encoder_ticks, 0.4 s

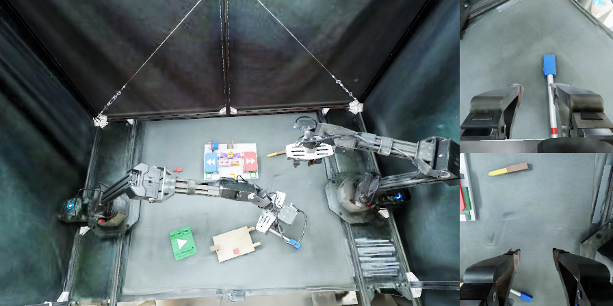R joints -27 -22 36 2 76 64, 93 -258 154, -1 0 -100, -2 -100 0, 41. L joints -2 42 -23 -36 37 55, -105 -180 79, -39 -58 -71, -82 58 -3, 31. Camera -269 8 1036, 44 -1 -90, -5 -100 -2
1737,1796,2457,2067,2908,2778,41,2030,2530,1781,1639,2470,2669,31

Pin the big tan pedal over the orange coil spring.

1734,1799,2456,2066,2908,2777,40,2011,2570,1769,1608,2431,2668,32
